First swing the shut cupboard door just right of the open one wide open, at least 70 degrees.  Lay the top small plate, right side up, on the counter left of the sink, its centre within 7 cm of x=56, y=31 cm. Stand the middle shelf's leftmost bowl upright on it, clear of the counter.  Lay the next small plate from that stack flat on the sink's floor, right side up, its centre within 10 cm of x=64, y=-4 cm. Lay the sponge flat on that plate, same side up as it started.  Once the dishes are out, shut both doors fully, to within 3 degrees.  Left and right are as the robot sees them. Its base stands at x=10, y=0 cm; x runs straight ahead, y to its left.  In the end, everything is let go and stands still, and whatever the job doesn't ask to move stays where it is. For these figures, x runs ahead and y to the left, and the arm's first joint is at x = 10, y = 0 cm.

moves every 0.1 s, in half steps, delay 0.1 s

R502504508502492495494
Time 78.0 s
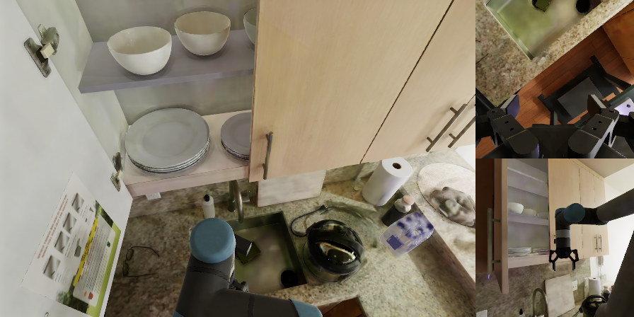C550 R487682293500600500590500456085

R501506515503486487494
R503512523503476480483
R502516526504472478489
R503514519504478482489
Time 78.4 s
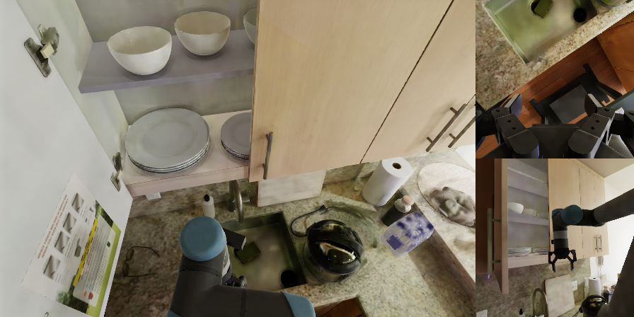C550 R487682296508600502593493465073

R502516517504478482485
R502518517504474478486
R501518515502478483486
R500516513502478483481
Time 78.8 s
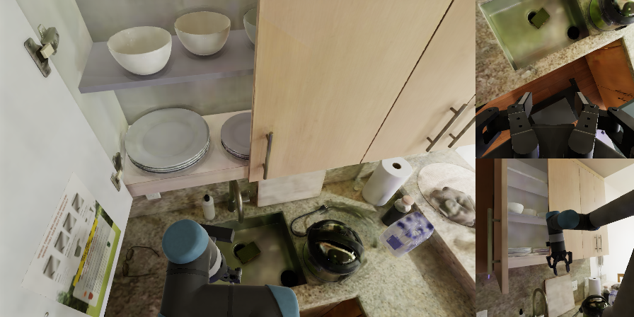C550 R488685300520598508596482479054

R502516517502476481482
R500514522503470476466
R501508524504474478480
R501498524504478482466
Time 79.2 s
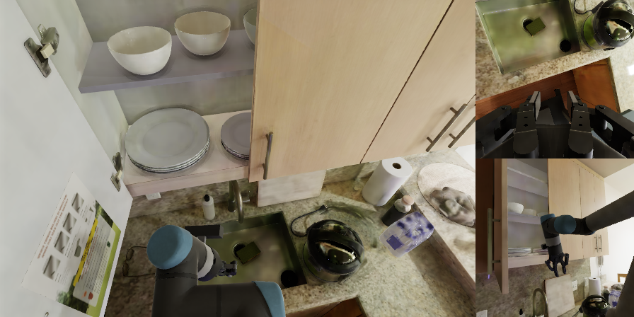C550 R488686304530594514595471493028

R502494526501480484480
R502488526502482486483
R499494516500490491500
R500470540503484487500
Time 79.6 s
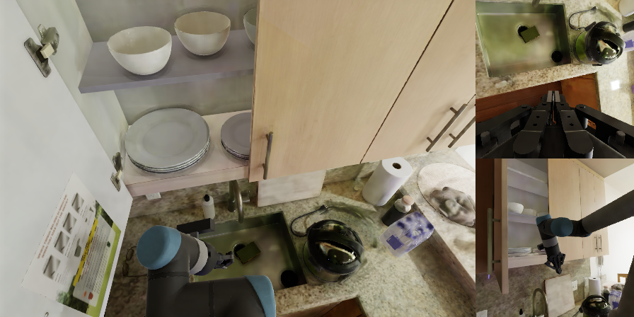C550 R489685309537591520592462504001

R503448566503476480500
R506424594505468475500
R504422595505470475499
R503418597504470478499
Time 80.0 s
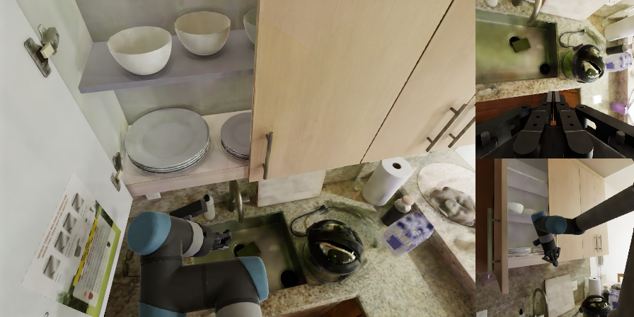C550 R489675321544585528586451515001

R503418597504470478499
R505420597504472478499
R505420597504474478499
R503420597504474478499
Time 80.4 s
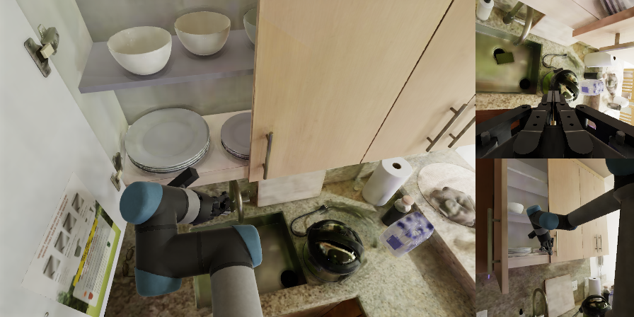C550 R490660339550578539574439528001

R504420599504472478499
R504422599504472478499
R507422600504474478499
R507420600504474478499
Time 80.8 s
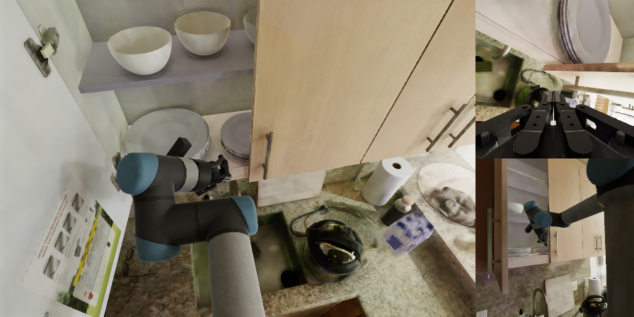C550 R491644357552569550559428538001

R507422600504474478499
R507422600504474478499
R507424600503474480499
R506452564503482487499
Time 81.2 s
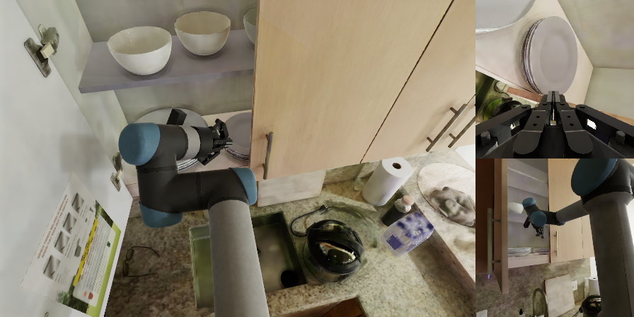C550 R492629375552560561541420543001

R503482528500492496499
R502504499
hold
hold
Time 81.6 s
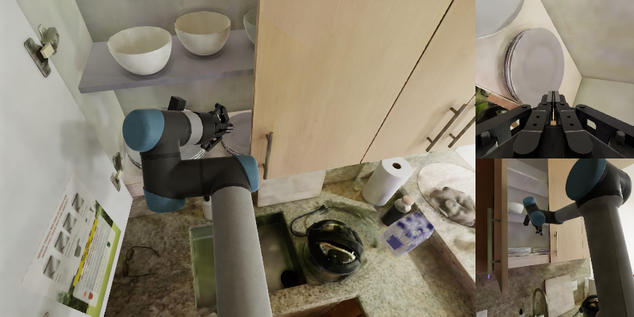C550 R492625381550558564536418545001

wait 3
R510508506
R519512511
R526516516
R520514512
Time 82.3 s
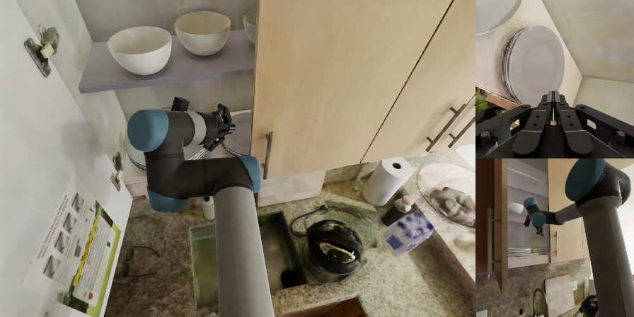C550 R494626382550558564536418545001

R520516512
R521516514
R524518517
R519516515
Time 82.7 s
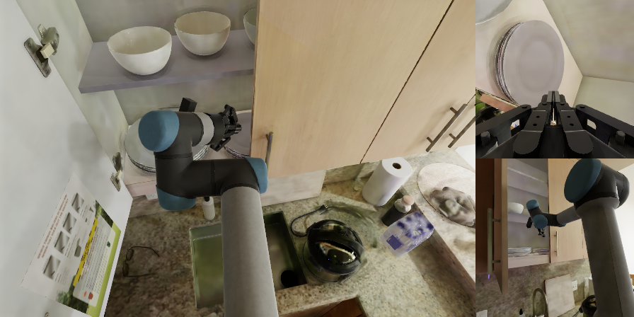C550 R498628384550558564536418545001

R520516512
R523518513499502498499
R526520516
R519518515
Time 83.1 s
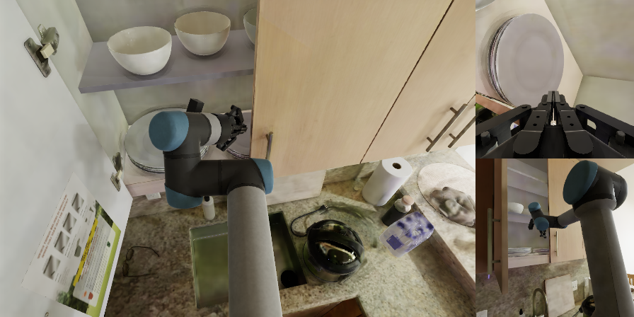C550 R502631386551557564536418545001

R520516512
R521516514
R526520516
R519516515
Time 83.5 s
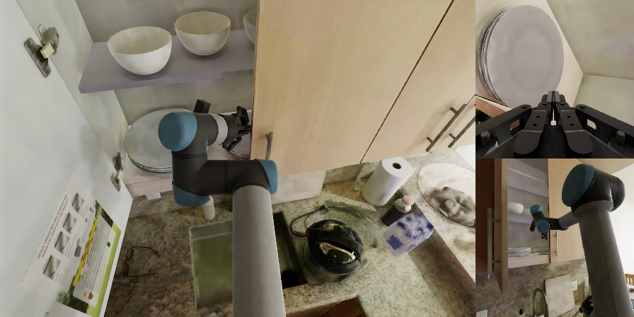C550 R506633389551557564536418545001

R512510501
R505506488
R502504479
R503500476501498502499
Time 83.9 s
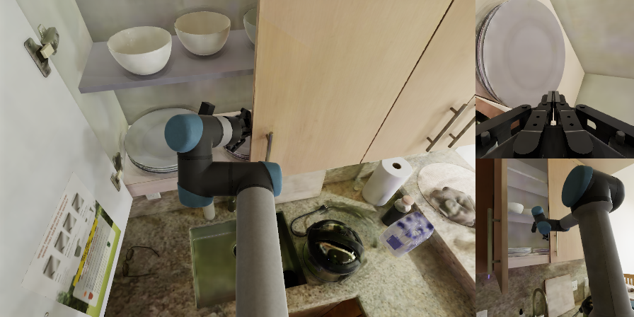C550 R508635388551558564536418545001

R504498473
R507498470500496500499
R508498467
R508498467
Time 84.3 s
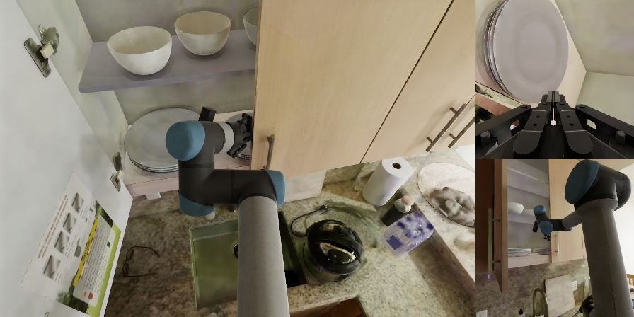C550 R509635383550558564535418546001

R509498469500498500499
R509498469
R510498468
R510498468502498499499
